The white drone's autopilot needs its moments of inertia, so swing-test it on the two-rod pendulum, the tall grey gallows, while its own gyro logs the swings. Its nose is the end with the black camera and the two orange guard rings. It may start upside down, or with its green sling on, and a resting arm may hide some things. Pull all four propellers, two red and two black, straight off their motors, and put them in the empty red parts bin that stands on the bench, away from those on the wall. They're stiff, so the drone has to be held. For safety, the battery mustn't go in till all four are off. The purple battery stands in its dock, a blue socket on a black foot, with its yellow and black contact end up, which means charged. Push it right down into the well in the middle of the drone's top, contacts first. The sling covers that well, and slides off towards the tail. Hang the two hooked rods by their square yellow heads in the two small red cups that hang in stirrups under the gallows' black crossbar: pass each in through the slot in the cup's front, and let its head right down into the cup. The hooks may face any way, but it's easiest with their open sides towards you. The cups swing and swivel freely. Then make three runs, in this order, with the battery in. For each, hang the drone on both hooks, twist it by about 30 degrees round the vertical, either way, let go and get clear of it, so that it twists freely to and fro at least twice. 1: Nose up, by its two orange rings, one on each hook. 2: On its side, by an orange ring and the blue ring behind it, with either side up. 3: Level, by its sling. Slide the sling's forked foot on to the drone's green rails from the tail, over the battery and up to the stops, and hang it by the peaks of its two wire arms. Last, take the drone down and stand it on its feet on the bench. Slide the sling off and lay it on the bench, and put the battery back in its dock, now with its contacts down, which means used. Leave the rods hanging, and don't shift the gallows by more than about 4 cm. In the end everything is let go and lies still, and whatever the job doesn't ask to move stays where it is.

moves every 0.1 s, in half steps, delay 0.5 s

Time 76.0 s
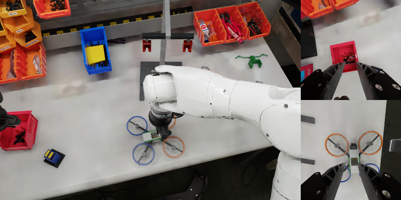C562 R505713334498600501518501402032e567604295 L379699332499596527599504488027e419618244

R545506537502524509500 L568476510517520508500e506488458
R545506537503524507500e524498495 L567482512517522506500e507490463
R546506540503526507500e520498494 L568486510516522510500
R548504542503524507500 L566488509515518508500
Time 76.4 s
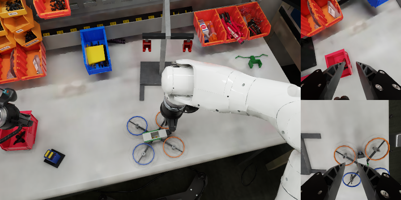C562 R514713343493600505499505400029e576603294 L393692334498592540596513474027e420613231

R546504540502524509500 L570490510515520508500
R546504542504526509500 L573492513517522508500
R544506539503524507500 L570496510517520508500
R544506539503522507500 L570498508517520508500
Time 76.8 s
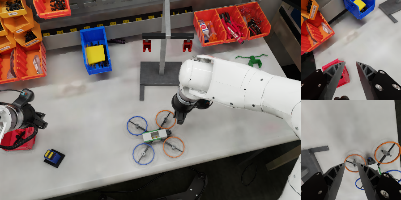C562 R523714351488599509481506402029e583604294 L406688337499586551590523462027e420612222

R547506544504526509500 L574498509517520508500
R546506540502524509500e519506498 L570498510515520508500
R545508537502524509500e515506499 L570498510515520508500
R550506542504526507500 L573496511516520510500e486522499
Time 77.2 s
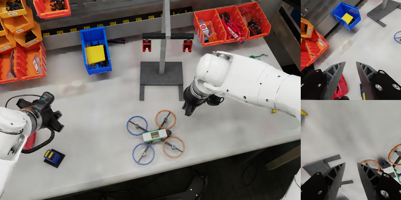C562 R532715360485598514464508407029e589605294 L420686340501580560582534453027e419614217

R548504542503524507500 L571496511514520509500e487520501
R546506542502524509500 L574498509515522508500
R548508542504526509500 L573500511517522508500
R547508538503524507500 L570502508515520508500
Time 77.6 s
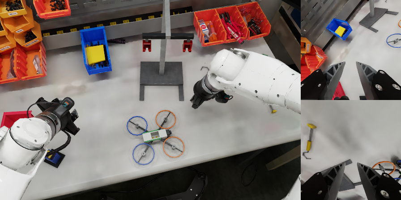C562 R541716368482596519448507415029e594607294 L433686342505573568572544447027e417617214

R544506539502524509500 L570504508513520507500
R548506542504526509500 L574502509515520508500
R548508540503524507500 L570504508514520509500
R546508540503524507500 L572504507514520509500
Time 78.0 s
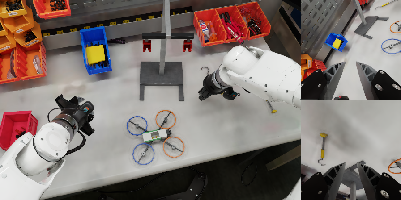C562 R551716377480595525433506426029e598609295 L447685345511565576561556443027e415620215

R550508542504526509500 L574504509514520509500
R548508540504524509500 L570506508512520509500
R528506521501514504500 L570506508512520509500e505496540
R509504506 L574506509514522509500e506496546
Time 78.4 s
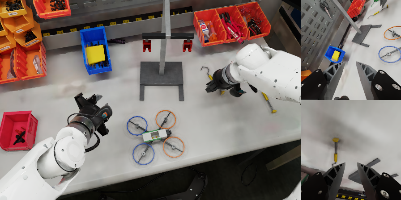C562 R560717385480593531421504439029e602613296 L461684347518556581549566443027e415620219

L572506507513520507500
L570510506513520507500
L574508509514522509500
L568512508512520509500
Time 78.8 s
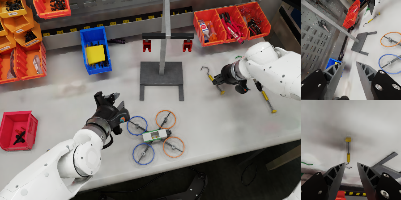C562 R569718393481591537412501452029e605616297 L475683350526548584536575445027e416617226

L568512510514520509500
L571516511514520509500
L568518508512520509500
L568518508512520509500e521512560
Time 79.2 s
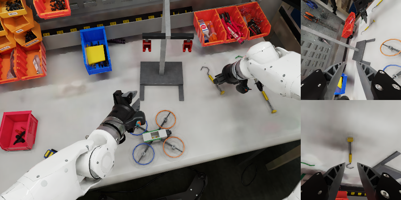C562 R570718394481591537412501453029e605616297 L489683352536540584523583450027e419616235

L568518510514520509500e521516560
L564518509513518507500
L538516505507510504500
L532512505505508503500
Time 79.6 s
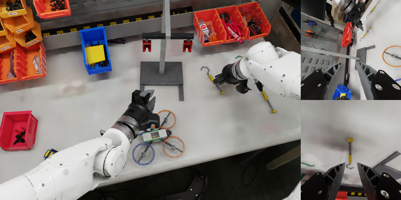C562 R570718393481591537412500453029e605616297 L503684355545534583511590457027e423614247

L534508506507510506500
L532508503507510506500
L526508504505508503500
L522506503504506501500
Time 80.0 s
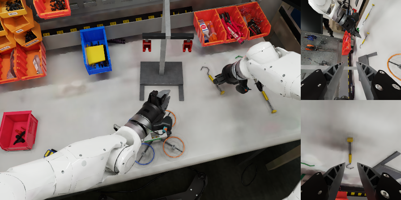C562 R570718393481591537412500453029e605616297 L516687356554529579501594466027e428616258

L518504502504504501500
L516504502503504503500
L516504502503504503500
L516504504503504503500
